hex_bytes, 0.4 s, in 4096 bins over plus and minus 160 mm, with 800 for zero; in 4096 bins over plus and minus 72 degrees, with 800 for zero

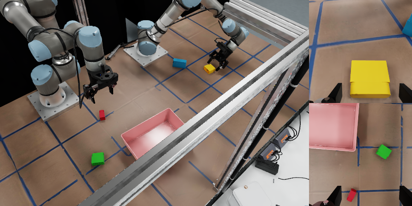R -219 815 697, 1 99 -11, -76 -6 -65, 88. L 420 1151 1282, -61 71 -35, -50 -1 86, 88. Camera 1172, 1 77 64, 100 -1 0

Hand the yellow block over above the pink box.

8008008008008008000008098007FA7FE7FD7FC74E
